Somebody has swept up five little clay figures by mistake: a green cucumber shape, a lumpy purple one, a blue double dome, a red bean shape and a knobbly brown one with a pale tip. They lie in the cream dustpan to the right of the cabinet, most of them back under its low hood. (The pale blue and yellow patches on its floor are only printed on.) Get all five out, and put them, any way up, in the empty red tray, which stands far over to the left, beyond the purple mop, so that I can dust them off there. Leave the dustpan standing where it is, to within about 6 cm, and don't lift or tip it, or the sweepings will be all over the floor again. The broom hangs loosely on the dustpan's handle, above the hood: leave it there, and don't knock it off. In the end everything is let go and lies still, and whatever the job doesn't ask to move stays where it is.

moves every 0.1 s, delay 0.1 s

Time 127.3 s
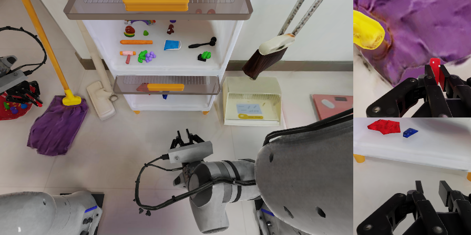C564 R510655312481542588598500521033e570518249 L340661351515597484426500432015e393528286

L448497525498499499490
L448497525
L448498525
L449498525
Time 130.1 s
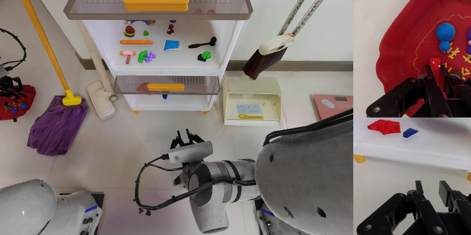C564 R510655312480542588598500521033e571518249 L300676369517597482428500431015e369565305

hold
hold
hold
hold
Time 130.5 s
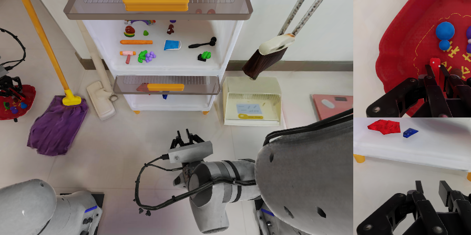C564 R510655312480542588598500521033e571518249 L300676369517597482428500431015e369566305

L501500499500499500514
L501500499500499500513
L501499499500499500513
L500498499
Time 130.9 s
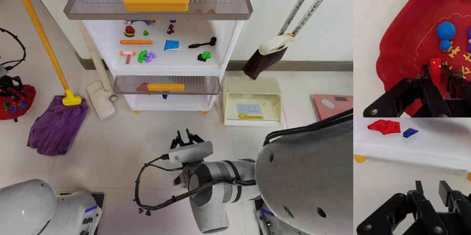C564 R510655312481542588598500521033e571518249 L300677369517597482428500431026e369566305

L496477502
L493457506
L490437509
L488423510
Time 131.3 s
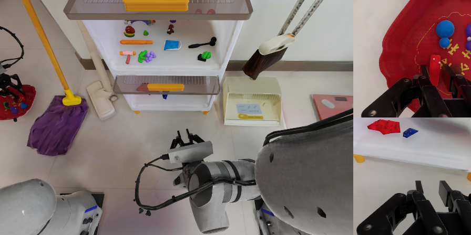C564 R510655312481542588598500521033e571518249 L299673371517597483428501431029e368565304

L490438505
L493459500
L496481496498500502500
L498493494497500502500
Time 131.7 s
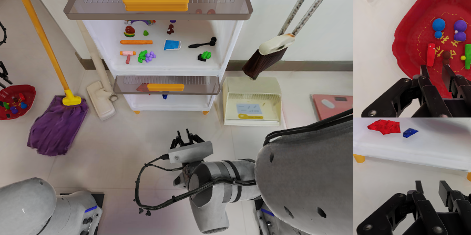C564 R510655312481542588598500521033e571518249 L297657374518597485428503431029e367563302

L499495494497500502500
L500495495
L501495497
L501495498
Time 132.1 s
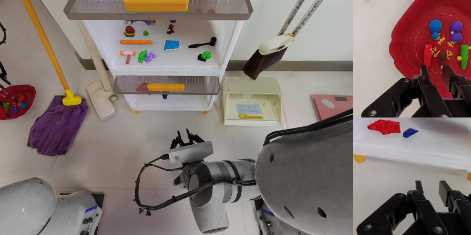C564 R510655312481542588598500521033e571518249 L296656373517597483428500431029e367563302

L502495499
L502496499
L501497499
L501499498
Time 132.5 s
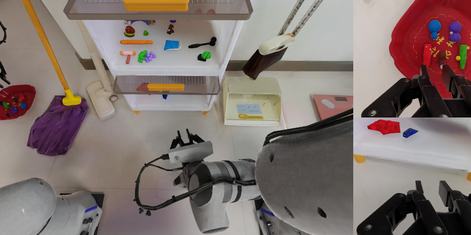C564 R510655312481542588598500521033e571518249 L296655373516597482428499431029e367563302

L501501498
L501502498
L501501498
L501501499
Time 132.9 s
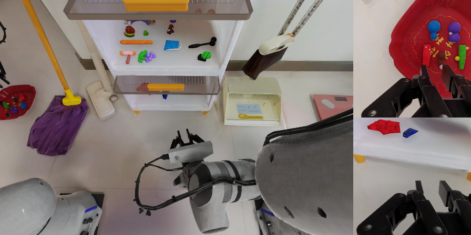C564 R510655312481542588598500521033e571518249 L296655373516597482428499431029e367562302

hold
hold
hold
hold
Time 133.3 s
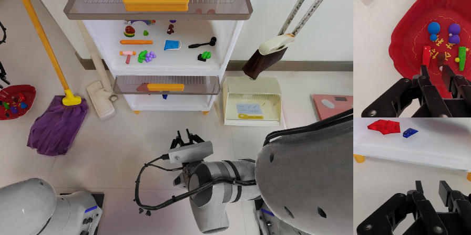C564 R510655312481542588598500521033e571518249 L296655373517597482428499431029e368562302

hold
hold
hold
hold
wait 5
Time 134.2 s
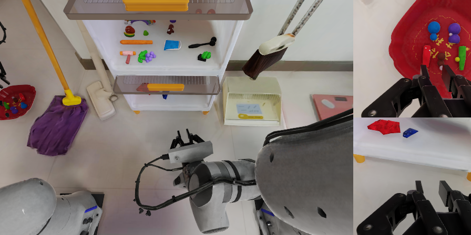C564 R510655312481542588598500521033e571518249 L296655373516597482428499431029e368562302

hold
hold
hold
hold
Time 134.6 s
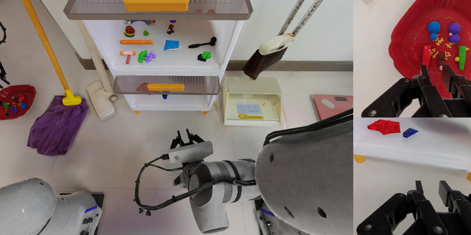C564 R510655312481542588598500521033e571518249 L296655373516597482428499431029e368562302

done
